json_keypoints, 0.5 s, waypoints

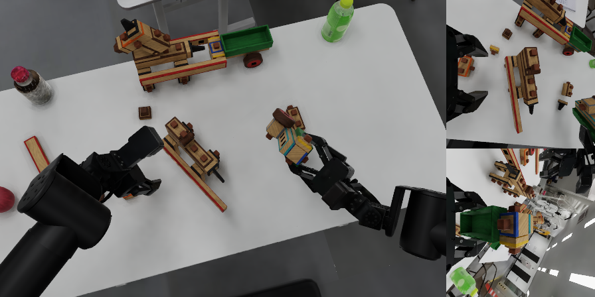R 445 -176 171, 87 44 -21, 49 -73 47, 52. L 486 159 142, 20 -38 -90, -93 -35 -6, 69. Camera 239 46 1045, 27 -7 -96, -25 -97 0
{"right": {"points": [340.9, -229.7, 196.5, 427.6, -150.0, 153.9, 462.9, -202.7, 187.9]}, "left": {"points": [461.7, 204.9, 250.4, 444.2, 143.0, 139.6, 527.7, 174.5, 144.9]}}

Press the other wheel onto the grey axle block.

{"right": {"points": [328.1, -242.3, 195.2, 419.1, -167.1, 168.6, 436.2, -191.6, 175.7]}, "left": {"points": [473.5, 251.3, 218.9, 445.0, 210.0, 101.0, 530.5, 237.5, 105.0]}}
